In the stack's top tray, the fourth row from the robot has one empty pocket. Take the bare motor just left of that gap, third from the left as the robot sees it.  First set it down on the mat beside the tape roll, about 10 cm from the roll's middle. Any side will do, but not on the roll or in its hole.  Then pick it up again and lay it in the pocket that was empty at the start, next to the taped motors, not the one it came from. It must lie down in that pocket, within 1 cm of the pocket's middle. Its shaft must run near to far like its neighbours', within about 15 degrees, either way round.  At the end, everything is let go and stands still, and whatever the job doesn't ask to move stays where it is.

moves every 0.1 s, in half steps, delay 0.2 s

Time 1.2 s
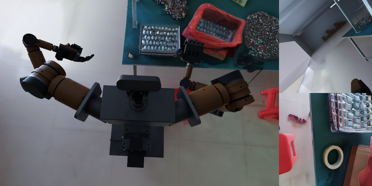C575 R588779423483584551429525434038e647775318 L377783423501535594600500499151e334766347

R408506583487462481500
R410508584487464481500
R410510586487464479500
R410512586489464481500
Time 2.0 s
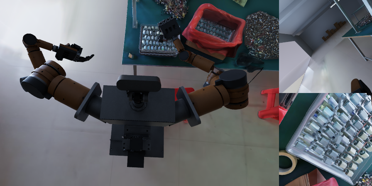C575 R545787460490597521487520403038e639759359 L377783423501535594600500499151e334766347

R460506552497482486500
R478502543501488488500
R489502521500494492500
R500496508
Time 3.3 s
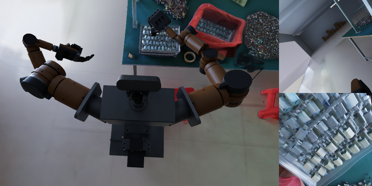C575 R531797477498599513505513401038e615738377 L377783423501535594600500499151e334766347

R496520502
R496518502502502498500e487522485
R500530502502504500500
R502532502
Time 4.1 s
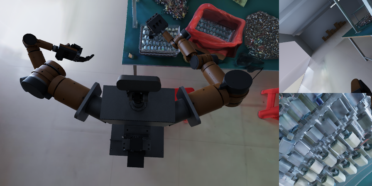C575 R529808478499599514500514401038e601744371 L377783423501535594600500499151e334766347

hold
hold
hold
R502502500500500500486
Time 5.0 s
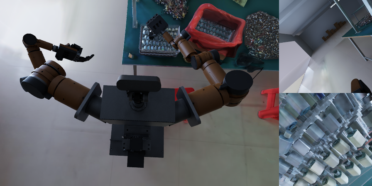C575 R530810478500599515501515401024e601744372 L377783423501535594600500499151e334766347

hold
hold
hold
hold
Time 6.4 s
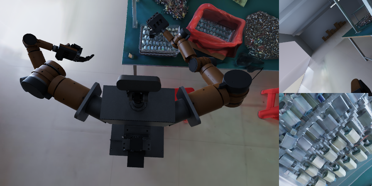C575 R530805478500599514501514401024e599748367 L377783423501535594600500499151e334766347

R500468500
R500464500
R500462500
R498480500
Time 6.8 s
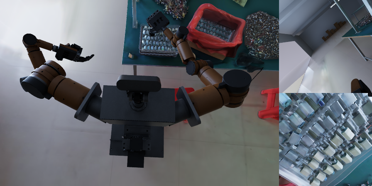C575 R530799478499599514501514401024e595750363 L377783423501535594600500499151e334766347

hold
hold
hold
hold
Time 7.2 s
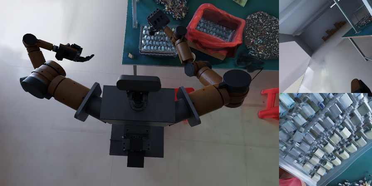C575 R530795478500599515501515401024e593751360 L377783423501535594600500499151e334766347

R517500489500506502500
R533498480502510502500
R552502465506516500500
R570502455508522502500
R581506444508524502500
R591504440508528504500
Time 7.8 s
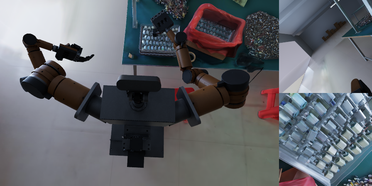C575 R540794473500598518490518402023e591759348 L377783423501535594600500499151e334766347

R591504440510528504500
R591504440510526502500e528540407
R593504439508528504500
R593504439508528504500
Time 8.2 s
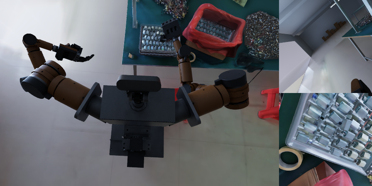C575 R560794461503597526469525408023e592769326 L377783423501535594600500499151e334766347

R593504439508528502500
R593504439510528502500
R591504440504526504500
R591506442498524506500
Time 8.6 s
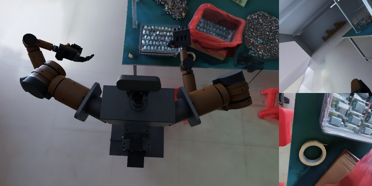C575 R581794448506595532448530420023e601775308 L377783423501535594600500499151e334766347

R593506441498526510500e523498443
R595504441498528510500e531498446
R593502443498526510500
R591504444498526508500
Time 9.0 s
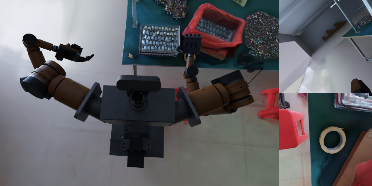C575 R605794433507595530429526435023e608775294 L377783423501535594600500499151e334766347

R593506441498528508500
R593504441498526510500e530492459
R593508441498526510500e538494464
R593512443500528510500
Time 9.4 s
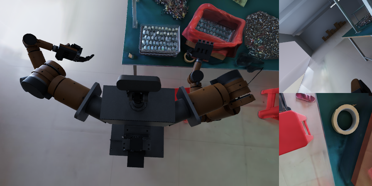C575 R624795422506596528416521449023e611773285 L377783423501535594600500499151e334766347

R564540461500518506500
R537566478498508502500
R519556489e553510509
R504540498e549512514
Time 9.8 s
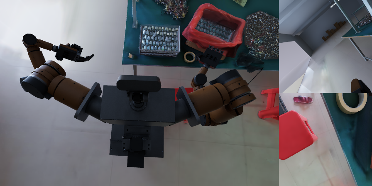C575 R640801412504596528408515464023e618772280 L377783423501535594600500499151e334766347

R498518502
hold
hold
hold
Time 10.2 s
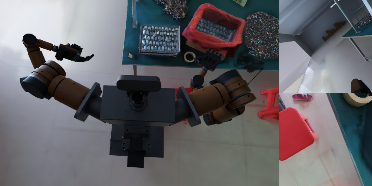C575 R641808411505596527408515465023e625774281 L377783423501535594600500499151e334766347

R498482498500500500516
R494464496500500500516
R478448501
R466434508e486502505
R439448529502482502500e519508513
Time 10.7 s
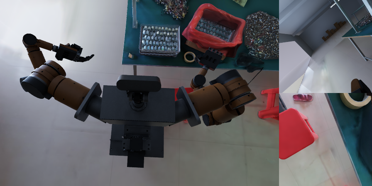C575 R640803411506596526408515464040e623773281 L377783423501535594600500499151e334766347

R414466550504462500500
R413482556504462500500
R409494560504466500500
R407496563502466498500
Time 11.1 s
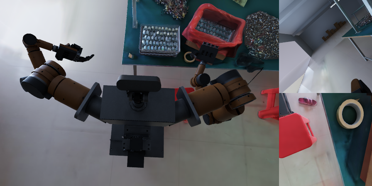C575 R625793419500596528416515448039e625774284 L377783423501535594600500499151e334766347

R405496563502464500500
R407496563504464502500
R407496563504464500500
R407496563500466496500
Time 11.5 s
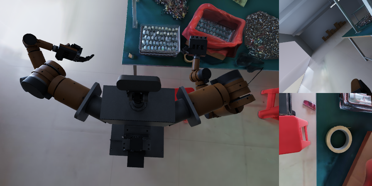C575 R603793432493595529434517427039e628778296 L377783423501535594600500499151e334766347

R407498563498466492500
R405498563498466490500
R405498563495468486500e541476636
R405496565495468486500
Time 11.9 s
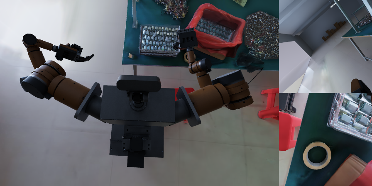C575 R581793446489596525457518412039e638778318 L377783423501535594600500499151e334766347

R403496565497468488500
R407498563497468486500
R407498561495468486500
R421496556497474488500
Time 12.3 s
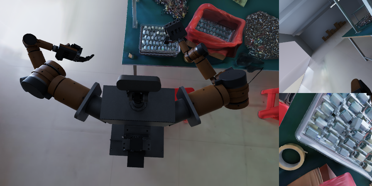C575 R556794460493598517486516402039e643767352 L377783423501535594600500499151e334766347

R434494549500478490500
R452496532498482492500
R467496524500488494500
R483498513e483484517
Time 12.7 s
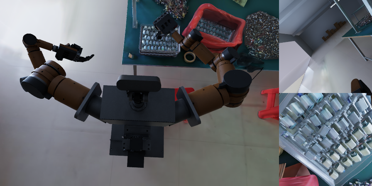C575 R542794469497599514503514401039e639753372 L377783423501535594600500499151e334766347

R496498502
hold
hold
hold
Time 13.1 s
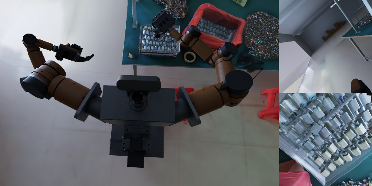C575 R539794471499599514508515401039e636749376 L377783423501535594600500499151e334766347

R496518504500508496500
R492536510500514494500
R488542505498514496500
R490542502498512494500
R492538500498506498500
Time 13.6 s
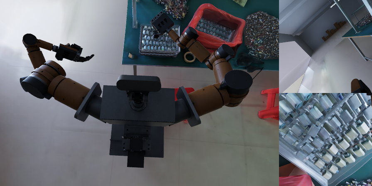C575 R538799473503599515501515401039e630752374 L377783423501535594600500499151e334766347

R496534500
R498528500
R498518498
R500512498
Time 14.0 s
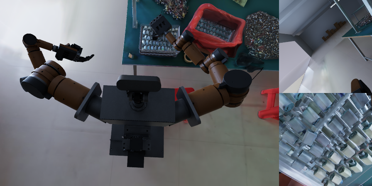C575 R538807474505599514497514401039e623757370 L377783423501535594600500499151e334766347

R500512500
R498508504
R500502506
R500500508
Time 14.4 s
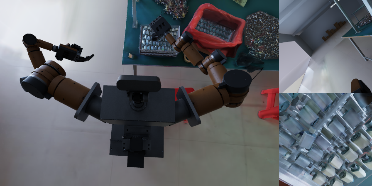C575 R537810474505599513497514401039e620758368 L377783423501535594600500499151e334766347

R500500508
R500500508
R500500508
R498500504
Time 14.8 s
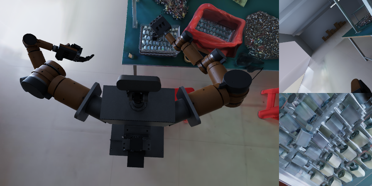C575 R538810476505599513497513401039e619757369 L377783423501535594600500499151e334766347

hold
hold
hold
R500502500
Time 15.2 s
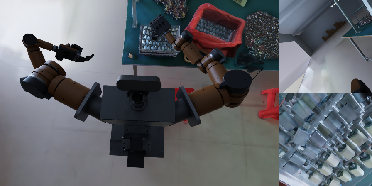C575 R538810476505599513497513401039e618756370 L377783423501535594600500499151e334766347

hold
R500504500
R500504502
hold
hold
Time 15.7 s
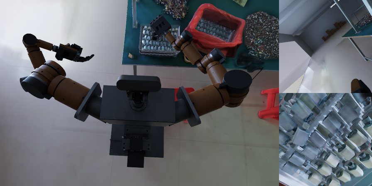C575 R537810477505599513497513401039e618756370 L377783423501535594600500499151e334766347

hold
hold
R500502502496506494500
R500504504490512490500
R498502504494508492500
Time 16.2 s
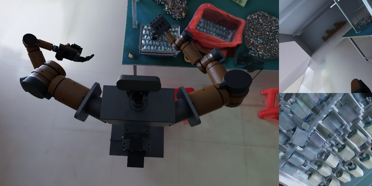C575 R538811477507599511495512401039e617755370 L377783423501535594600500499151e334766347

R498502504498504494500
hold
hold
hold
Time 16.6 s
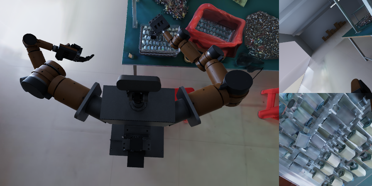C575 R537811478511599507491508401038e615753373 L377783423501535594600500499151e334766347

hold
R502500500500498492500
R504498502499494484500
R504496504501494482500
R504498502499496486500
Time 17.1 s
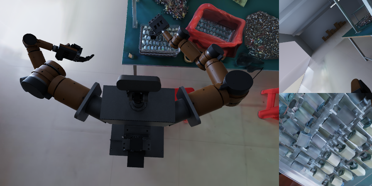C575 R537811477516598507493509401039e615751374 L377783423501535594600500499151e334766347

R500502500498498494500
R498506502
R498504500
hold
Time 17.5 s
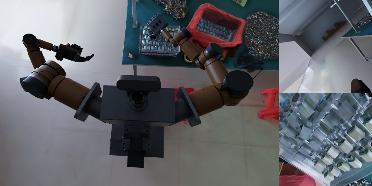C575 R538811478524597509496510401038e614750375 L377783423501535594600500499151e334766347

hold
hold
hold
R500494500
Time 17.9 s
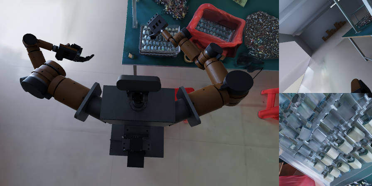C575 R538811478524597508496510401038e613750375 L377783423501535594600500499151e334766347

R500488500
R502490502502500508500
R504494502505498516500
R506500500503498516500
R506500502503498516500
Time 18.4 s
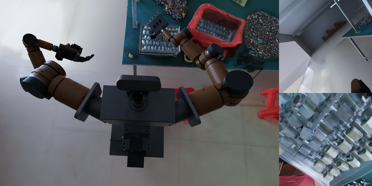C575 R538809478520598510496510401039e615751374 L377783423501535594600500499151e334766347

R504502502503498512500
R506506502502500504500
R502508500
R500510500
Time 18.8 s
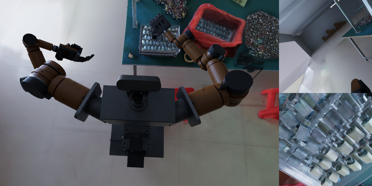C575 R538809478510599512497512401039e619752374 L377783423501535594600500499151e334766347

R500508500
R500508500
R500506502
R502502502
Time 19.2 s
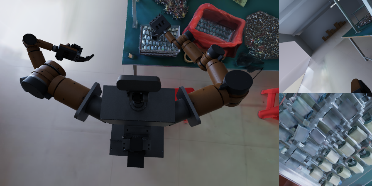C575 R538810478509599512496512401039e618753373 L377783423501535594600500499151e334766347

hold
hold
hold
hold
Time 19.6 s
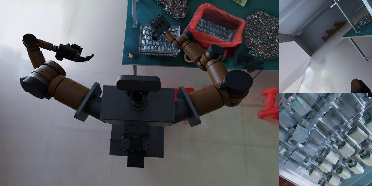C575 R538811478509599512496512401038e618753373 L377783423501535594600500499151e334766347

hold
R500504500
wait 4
R502500500500500500485
R502500500500500500485
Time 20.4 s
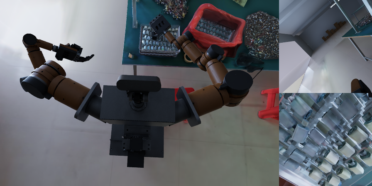C575 R538811478509599512496512401038e618753373 L377783423501535594600500499151e334766347

hold
hold
hold
hold
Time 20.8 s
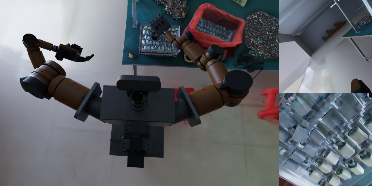C575 R538811478509599512497512401024e618753373 L377783423501535594600500499151e334766347

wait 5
R502500502
R500496500
R500494500
R500496502
R500496502
R500494500
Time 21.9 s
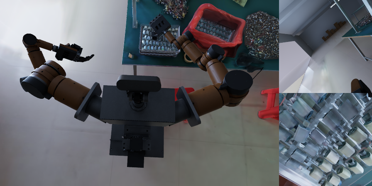C575 R538810477510599512496512401025e619753373 L377783423501535594600500499151e334766347

R502496500
hold
hold
hold
